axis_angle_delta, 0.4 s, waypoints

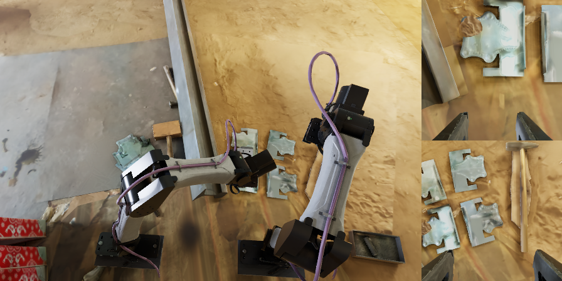R 276 -343 400, 44 -19 -88, -38 -92 1, 55. L 238 -133 196, 39 -12 -91, -9 -99 9, 32. Camera -134 -44 1023, 53 3 -85, 5 -100 0

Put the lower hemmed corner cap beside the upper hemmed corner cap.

right position: 0.0 0.0 0.0; gripper: 5.5
left position: -1.2 2.5 3.4; rotation: -0.92 -0.12 -0.36 2.2; gripper: 3.2
